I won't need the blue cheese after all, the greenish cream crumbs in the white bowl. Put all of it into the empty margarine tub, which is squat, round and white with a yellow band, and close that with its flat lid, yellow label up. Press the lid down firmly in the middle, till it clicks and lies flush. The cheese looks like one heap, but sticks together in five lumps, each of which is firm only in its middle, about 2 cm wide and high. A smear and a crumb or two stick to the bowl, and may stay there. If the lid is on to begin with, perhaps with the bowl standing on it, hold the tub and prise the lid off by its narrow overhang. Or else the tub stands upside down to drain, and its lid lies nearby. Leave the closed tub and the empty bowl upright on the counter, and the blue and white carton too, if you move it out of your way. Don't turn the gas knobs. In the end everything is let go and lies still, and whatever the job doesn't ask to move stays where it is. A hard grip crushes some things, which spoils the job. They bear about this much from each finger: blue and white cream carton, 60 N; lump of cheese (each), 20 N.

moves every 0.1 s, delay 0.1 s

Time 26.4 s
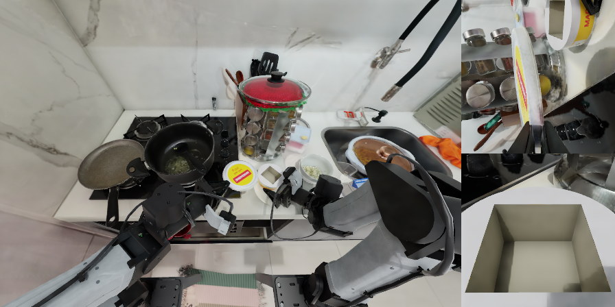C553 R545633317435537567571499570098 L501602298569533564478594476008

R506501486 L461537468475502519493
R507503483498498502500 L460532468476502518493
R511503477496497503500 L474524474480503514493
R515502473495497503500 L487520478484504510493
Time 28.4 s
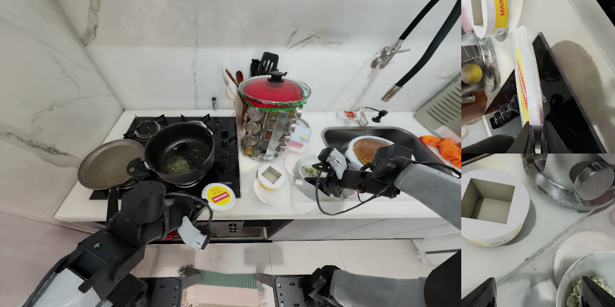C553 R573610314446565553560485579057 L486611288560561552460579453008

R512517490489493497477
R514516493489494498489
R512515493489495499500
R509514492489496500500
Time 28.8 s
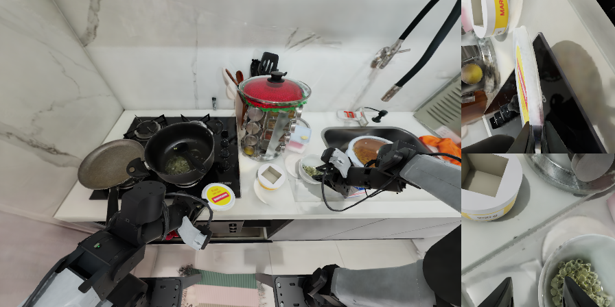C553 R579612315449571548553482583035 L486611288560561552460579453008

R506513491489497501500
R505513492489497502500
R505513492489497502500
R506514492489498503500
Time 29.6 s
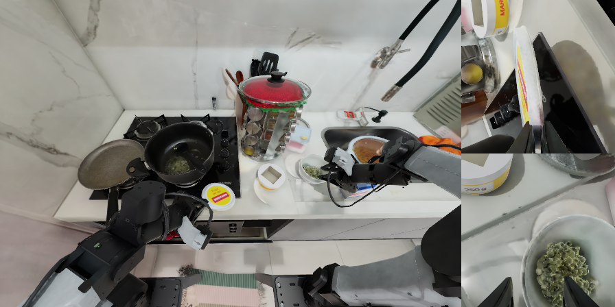C553 R584614316452576544547480586035 L486611288560561552460579453008

R496511490490500506500
R496510491490500506500
R496509491492501505500
R496505492494501504500
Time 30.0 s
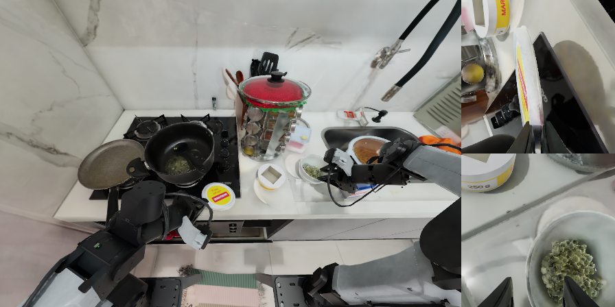C553 R584616315450577541547485587035 L486611288560561552460579454008

R497502495496500503500
R498501497498500502500
hold
hold
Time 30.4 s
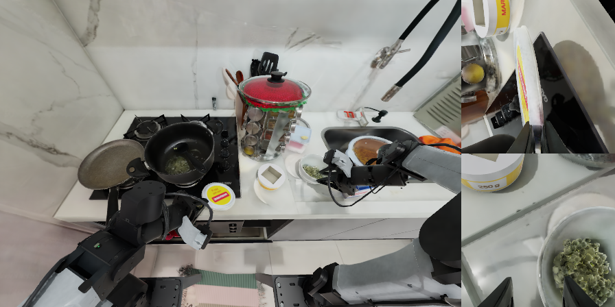C553 R583617314448577537548490587035 L486611288560560552460579454008

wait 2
R501510504
R501518506
R502522508
R498523508
R494520507
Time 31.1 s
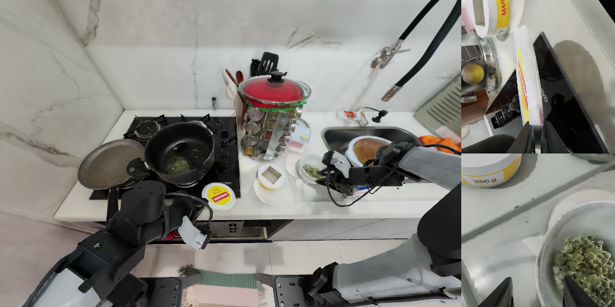C553 R584620315448577537548491587035 L486611288560560552460579454008

R492519506
R493514506
R493513506
R493513505
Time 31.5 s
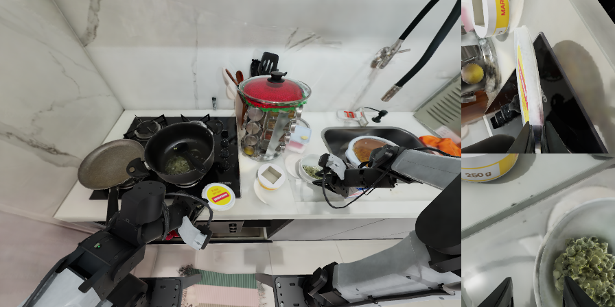C553 R583623315448577537547489587035 L486611288560561552460579454008

R491514505
R490515505
R490515505
R492513504
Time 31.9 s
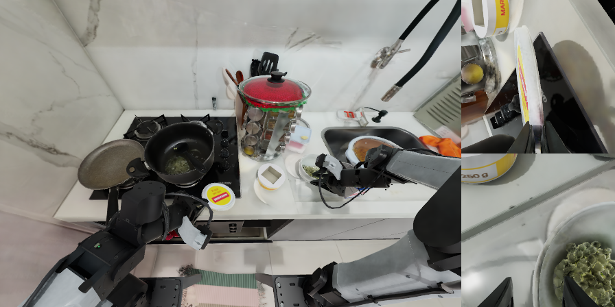C553 R582625316448577538547489587035 L486611288560561552460579454008

R494510503
R496508503
R496508502
R496508501
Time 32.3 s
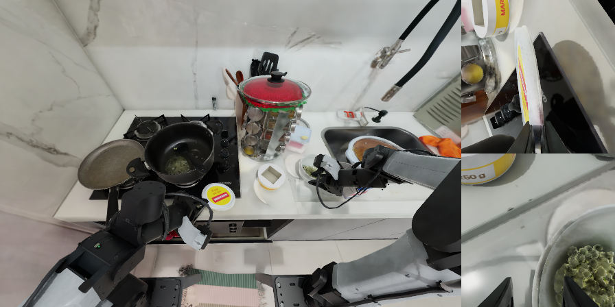C553 R581626317449577538548489587035 L486611288560561552460579454008

R495507501
R496506501
R498503502
R500501501
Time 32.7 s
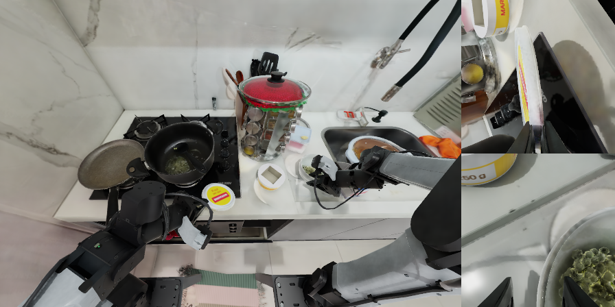C553 R580628317449577538548489587035 L486611288560561552460579454008

hold
hold
hold
hold
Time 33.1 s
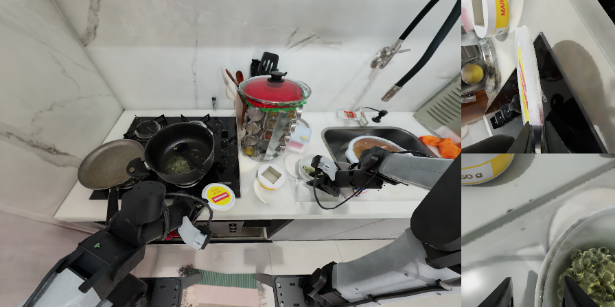C553 R580628317449577538549489587035 L486611288560561552460579454008

R500500500500500500466
R500500500500500500466
R499500499499500500488
R498501497498500501491
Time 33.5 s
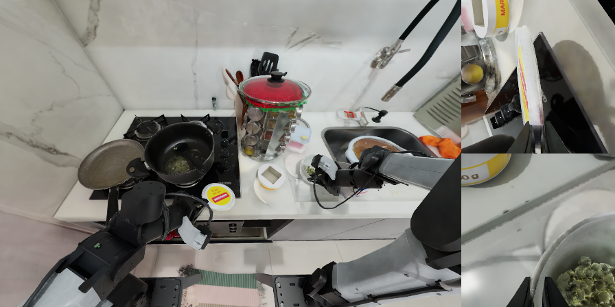C553 R580628318449577539549488587010 L486611288560561552460579454008

R498501497498500501492
R498501497498500501492
R498501497
R498501497
R498477496498499500492
R497454495
R491440490496494493492
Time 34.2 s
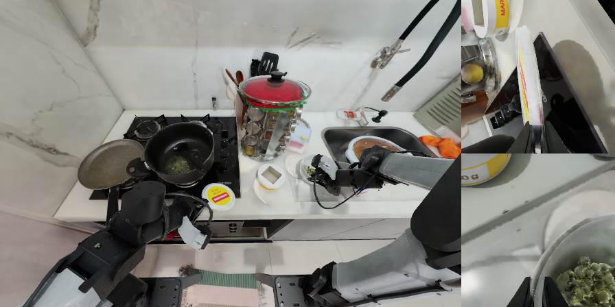C553 R580627318449577538549489587009 L486611288560561552460579454008

R485430487498489486492
R482432487501484481492
R481442485502482479492
R484457483501482478492
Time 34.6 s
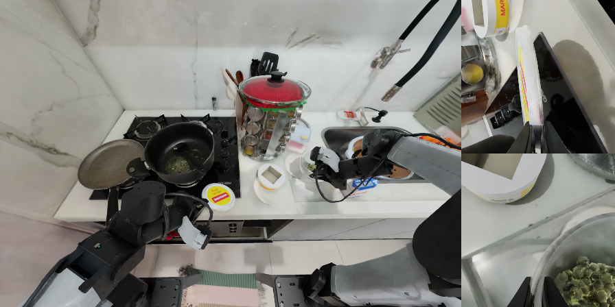C553 R575614314455585528539490592009 L486611288560561552460579454008

R488465484500482476492
R491468488501483474492
R495468493504483473492
R497471497505484472492
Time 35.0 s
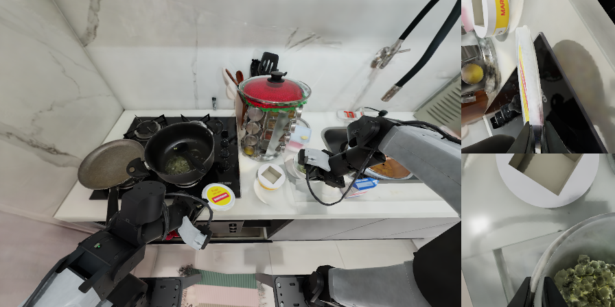C553 R568610309468594514520492598009 L486611288560561552460579454008

R500473500506484472492
R502477504506485471492
R504480507507486471492
R506480509509488472492
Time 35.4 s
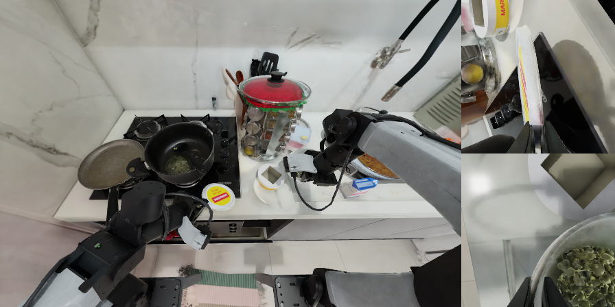C553 R563610307488599507500493600009 L486611288560561552460579454008

R509480510509490474492
R510481511510493477492
R511483512510494478492
R509485513510494478492
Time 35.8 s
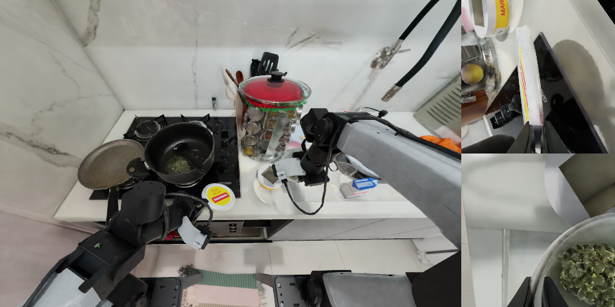C553 R560610307507600506484495599009 L486611288560561552460579454008

R508487512509494478492
R510487512509496483492
R512486512509499487492
R514486512509502491492
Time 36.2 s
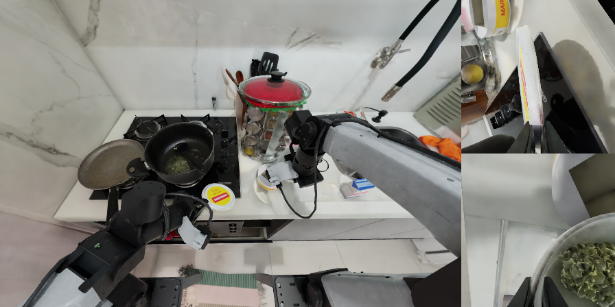C553 R559610307520598508475497597009 L486611288560561552460579454008

R513487512509502492492
R511487511508502493492
R510487511508501494492
R508487510508501495492
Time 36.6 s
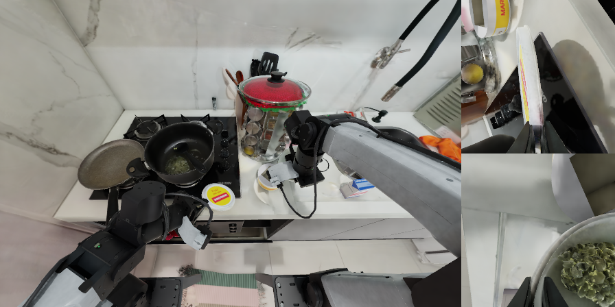C553 R560610307523597509476497597009 L486611288560561552460579454008

R506488509507501496492
R504489507506501498492
R502491504504500499492
R500492503503500500492
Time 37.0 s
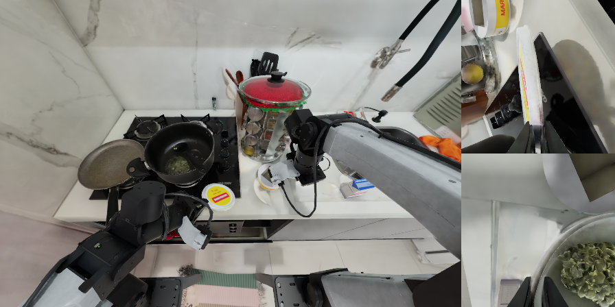C553 R562608309527595512477494597009 L486611288560561552460579454008

R500495503
R499497503
R499497503
R499498502
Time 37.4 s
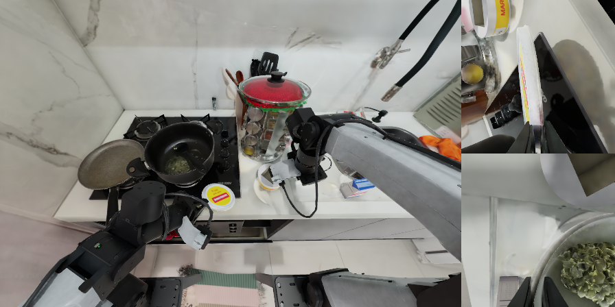C553 R562607309528595514477493597009 L486611288560561552460579454008

R499498502
hold
hold
hold
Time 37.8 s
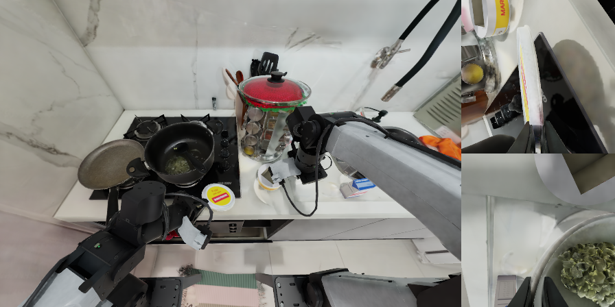C553 R562607310528595515477492597009 L486611288560561552460579454008

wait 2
R501504499500497493492
R502507500501494485492
R502509501503491479492
R505513500503491475492
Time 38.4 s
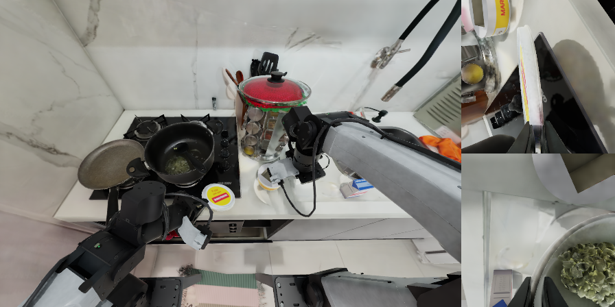C553 R561606311533593518472491596009 L486611288560561552460579454008

R508513498503493474492
R509510499504493474492
R509508500505495475492
R508508499505496475492
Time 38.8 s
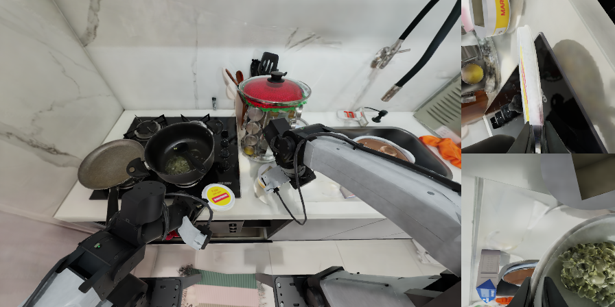C553 R559608311549583526460494592009 L486611288560561552460579454008

R508508498505499476492
R507509498504501476492
R508510496503502476492
R508510495503503476492
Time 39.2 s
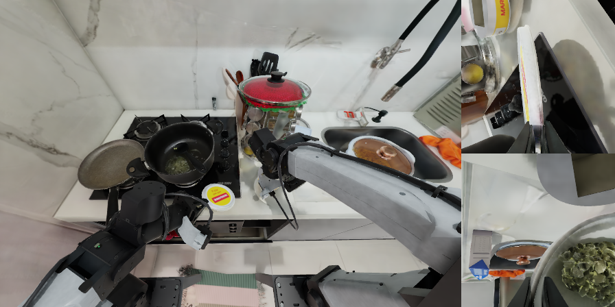C553 R558608311560572533456495590009 L486611288560561552460579454008

R509507493503503476492
R510506492503502476492
R511503490501502476492
R512501489501502476492
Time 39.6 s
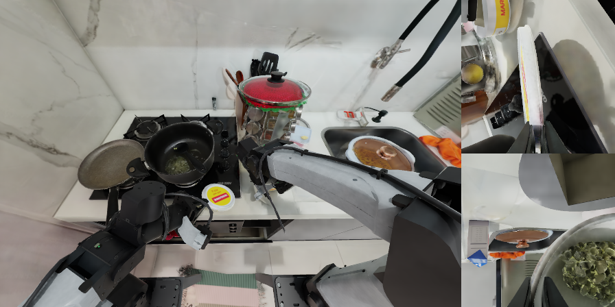C553 R555610313569562537457495590009 L486611288560561552460579454008

R512500488500502475492
R511497489500501475492
R510495491500500475492
R508492493501499475492
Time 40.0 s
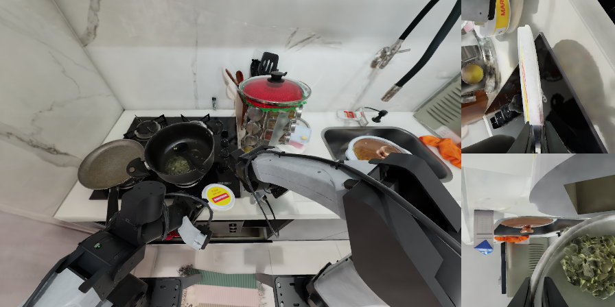C553 R555612311578552536459497591009 L486611288560561552460579454008

R509490494500499478492
R510490494498498481492
R512490494496498484492
R511491495495497485492
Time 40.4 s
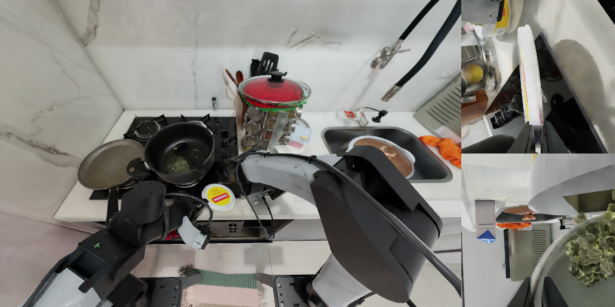C553 R554612311582544537461496592009 L486611288560561552460579454008

R510493495494497486492
R510493494493497486492
R509495494493498487492
R508496494494498490492
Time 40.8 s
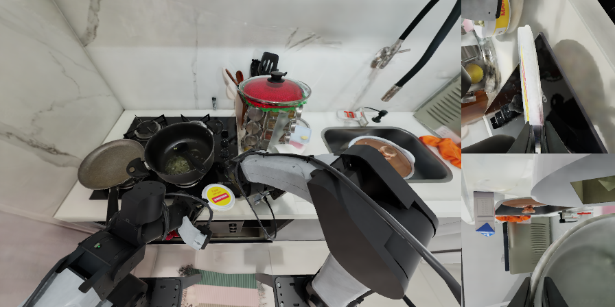C553 R555611311584539537460498592009 L486611288560561552460579454008

R505497495495499493492
R504497496497499496492
R502500496497500498492
R501501497
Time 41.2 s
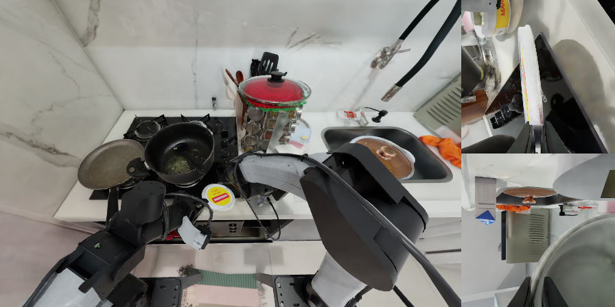C553 R557610310586534537459504591009 L486611288560561552460579454008

R501502498
R501503498
R501503499
R501503499
R501503499
R500503499
R501503499
R500503499
R500502499
R500502499
R500502499
R500502499
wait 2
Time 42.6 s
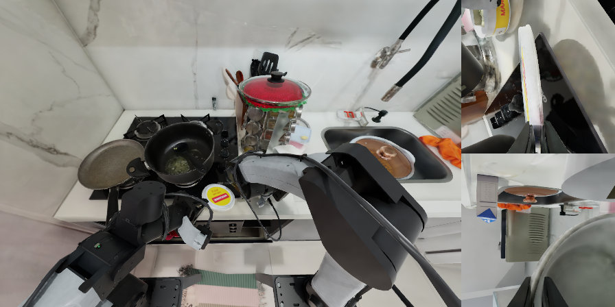C553 R557610309586534537459506591009 L486611288560561552460579454008

hold
hold
hold
hold
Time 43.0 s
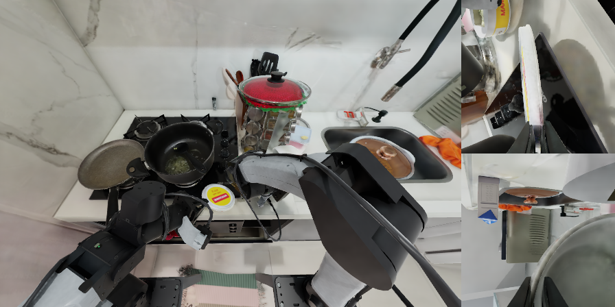C553 R557610309586535536459506591009 L486611288560561552460579454008

R503499501498500508492
R506498502496500516492
R507495503495499523492
R507490506496500528492
R504491508496499529492
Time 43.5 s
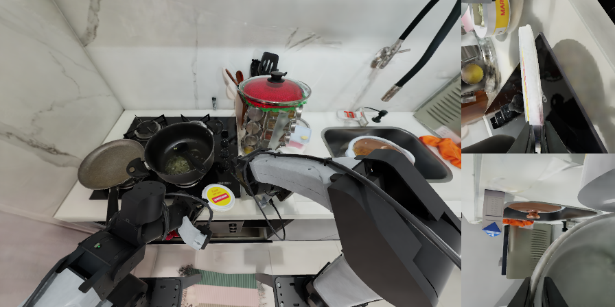C553 R560610308582547532460507591009 L486611288560561552460579454008

R501494509496498529492
R498494508497499530492
R496492509498500531492
R493488510501502531492
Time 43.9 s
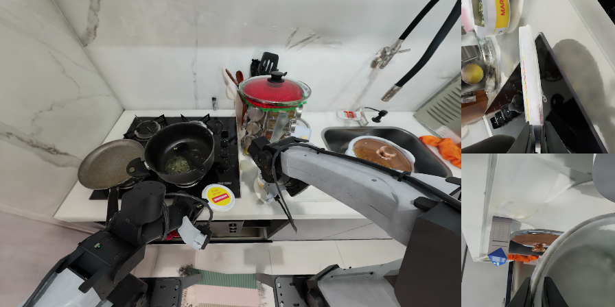C553 R564610307568569524462506592009 L486611288560561552460579454008

R490484513503504532492
R489479514505505532492
R489477511505506531492
R491477507505507531492
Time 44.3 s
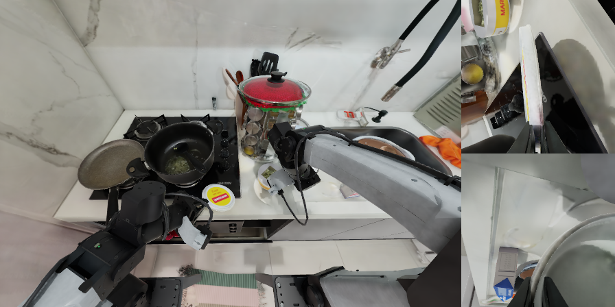C553 R566611308550586515470501595009 L486611288560561552460579454008

R490477506506508531492
R490476506507508531492
R490475507508508531492
R490474508510508531492
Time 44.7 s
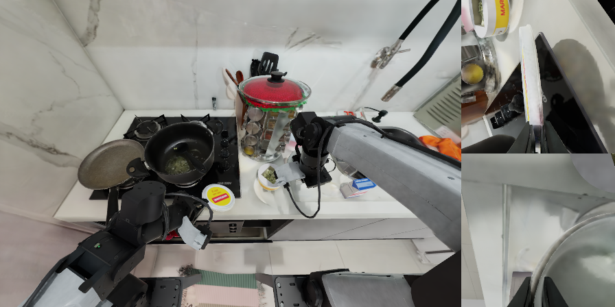C553 R568610306529595506483498599009 L486611288560561552460579454008

R490473509512508532492
R489473511513508531492
R489472514514508531492
R489473517516508531492
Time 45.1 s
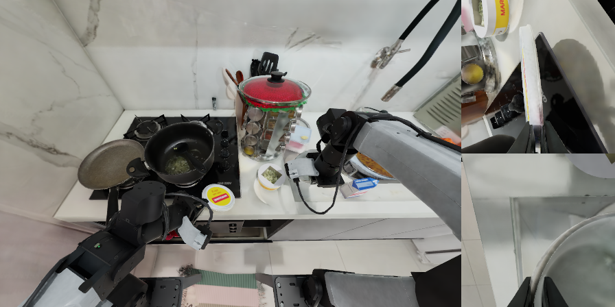C553 R571609304507600504499496600009 L486611288560561552460579454008

R491475519517509531492
R491478522517508528492 L513492503504501497494
R491481524517507526492 L526484506509501494494
R490483525517505523492 L529481510511500492494
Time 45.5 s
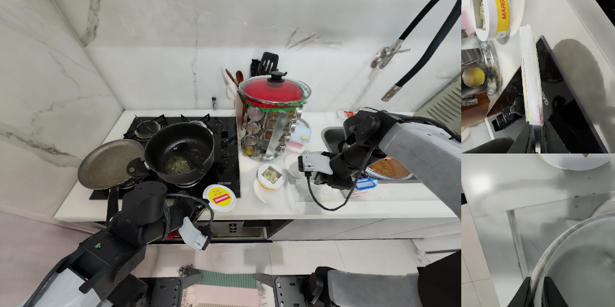C553 R573608304486599509516494599009 L489610288562559551459580456008

R493490529517506523492 L530478516513497490494
R496496532518508523492 L530475520514495488494
R496499532517507521492 L528474520514494488494
R499503536519509521492 L530472523514494487494
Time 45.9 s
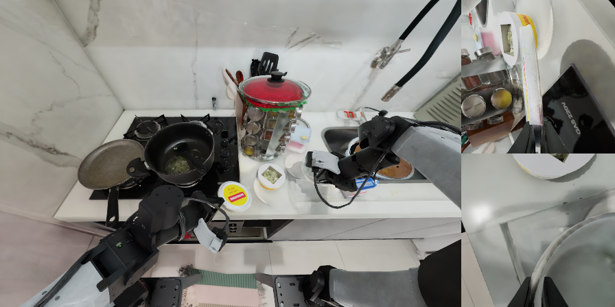C553 R575609306472595515527493596009 L500607288569551552462586466008

R501504541520511521492 L532472525515493486494
R501501539520510519492 L526473523513494487494
R501502539519509517492 L528474526513494487494
R500503538520508515492 L531474530513493486494
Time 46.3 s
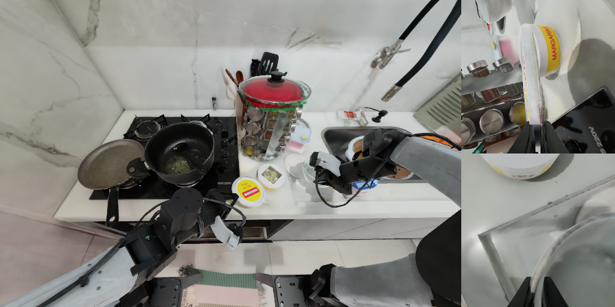C553 R578616309462590523539493592009 L510606291572542555467591474008

R499502535519507514492 L531477528511494487494
R498503531518504512492 L533475531511494487494
R497501529517502509492 L534471535511494486494
R496499528517501508492 L534475534509494487494
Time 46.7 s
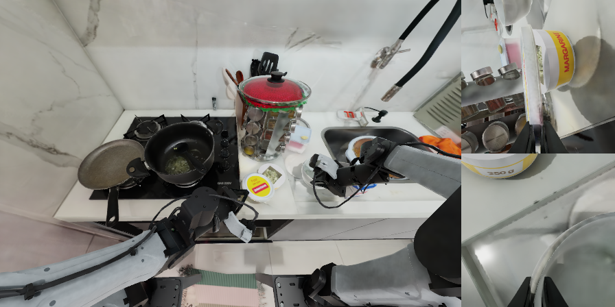C553 R579623312458586528546494588009 L519609296573538557470593478008

R495498526516500507492 L527482530506495490494
R495496525516500507492 L520485526505495492494
R495494525516499507492 L515488523503495494494
R495493522514499507492 L510488518503495495494
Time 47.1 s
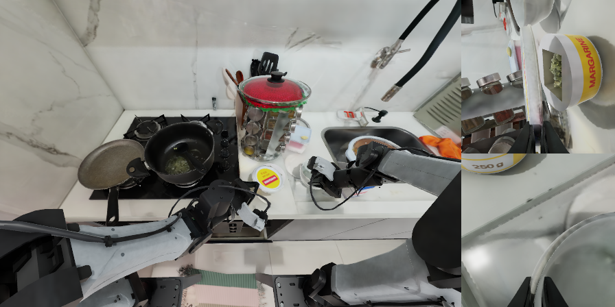C553 R579627314458585531547491588009 L527610303574534559473594480008

R495494520512499507492 L508490516502495496494
R494495517511499506492 L507492516501496496494
R494496515510499506492 L507494516501496496494
R494498514510499506492 L507495515501496497494
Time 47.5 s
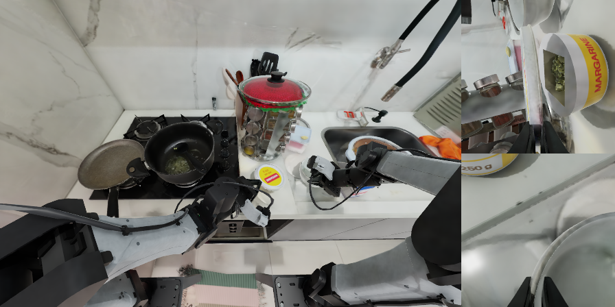C553 R579628315458584534547488587009 L529611305573534559473594479008

R494499513509499506492 L506495516501495497494
R494500513508499506492 L506493517501495497494
R494500511508499506492 L505494516500496497494
R494500510507499506492 L503493513500496497494
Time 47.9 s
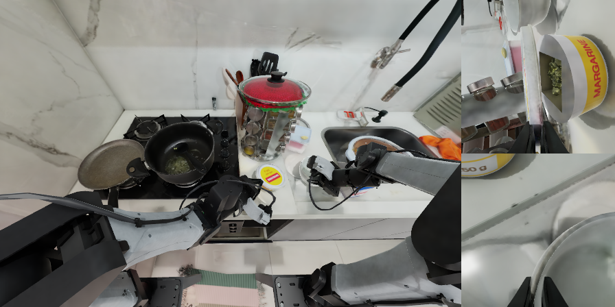C553 R579628316458583536547486587009 L531613306573535559472594479008

R494500509506499506492 L502494512500496498494
R494500509506499506492 L501495510500496498494
R494500509506499506492 L501495510500496498494
R494499508506499505492 L500496510500496498494
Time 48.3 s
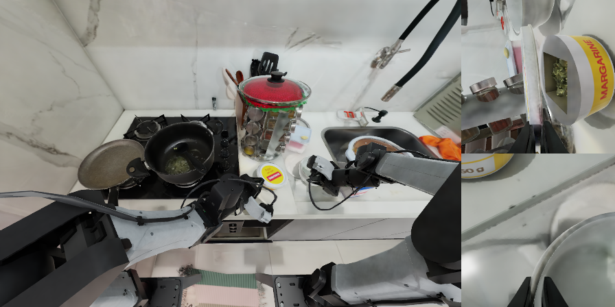C553 R579628317457582537547485587009 L531612307573535559472594479008

R494499506505499505492 L500496510500496498494
R495499504503500504492 L500497509500496498494
R496499503502500503492 L500498506500497499494
R497499502 L499498504
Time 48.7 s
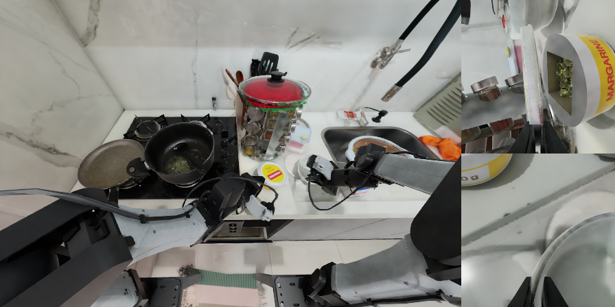C553 R579628319455580540547483587009 L532611308573534560473594479008

R498499501 L499498502
R498499501 L499499501
R498499500
hold
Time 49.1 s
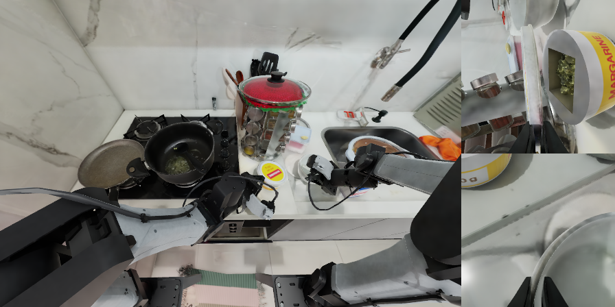C553 R578628319454579541547483586009 L532611309572534561474594478008

hold
R499499499499500501528 L502499503501500498494
R499499499499500501528 L504500505502500497494
R500499499500500500520 L506501507503500496494
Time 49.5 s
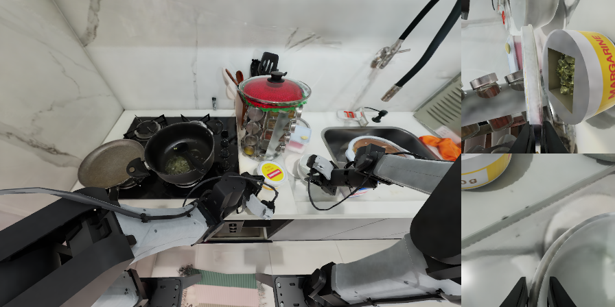C553 R578629319453578541548483586026 L532612309572534561474594478008

R500496500 L506500508504500495494
R501487497 L506498508505500494494
R502479495 L505497509506500493494
R504472493 L504499507506500494494
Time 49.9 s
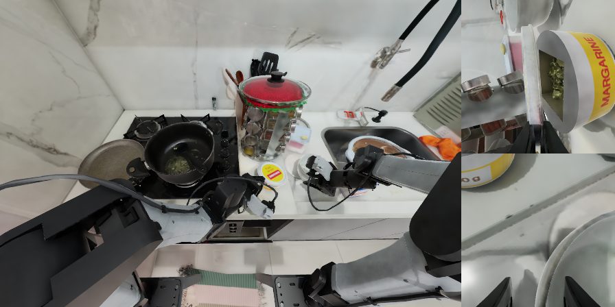C553 R578629318453579540548485587036 L533616311572533561475594479008

R507466494 L503501505505500495494
R510462497503499498500 L502500503504500495494
R511461499504498497500 L501499502504500496494
R507460499503498497500 L500500501503501497494
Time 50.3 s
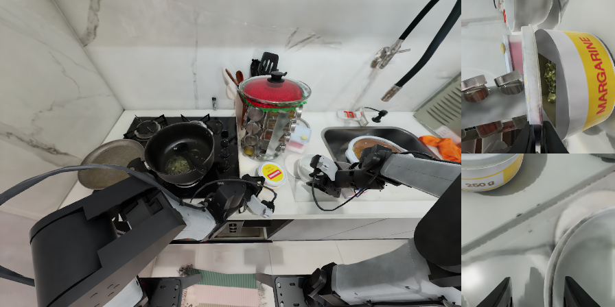C553 R579625316452579539550488586036 L534618312572530562478596481008

R501460497502497496500 L499501500502501498494
R489465498500498495493
R480471500498498493493
R473478501496499492490 L499500498501501499514
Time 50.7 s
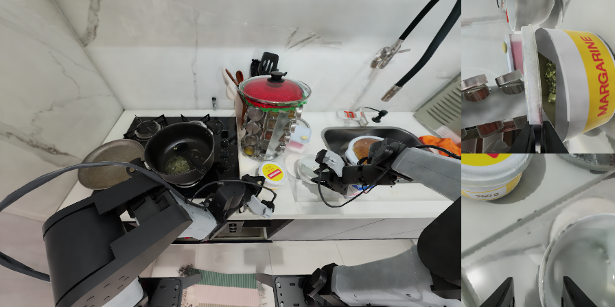C553 R578617315452579538549488586031 L534618312573528563479596482007

R472484502493500491494 L498500498501501499514
R475488501492502491491 L494500495500501500511
R477490501492504490494 L490501491
R479488502493505490491 L488501487
